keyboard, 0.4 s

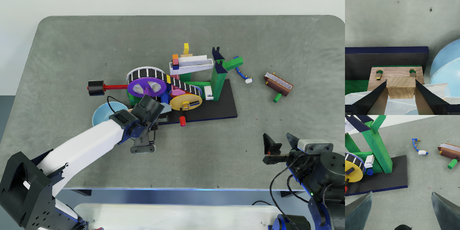R 278 650 238, -23 44 87, 95 28 10, 69. L -110 770 346, -5 87 49, -100 0 -9, 30. Camera 851, -1 90 43, 100 1 0

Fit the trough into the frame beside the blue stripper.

L> d1 f4 w1 x30
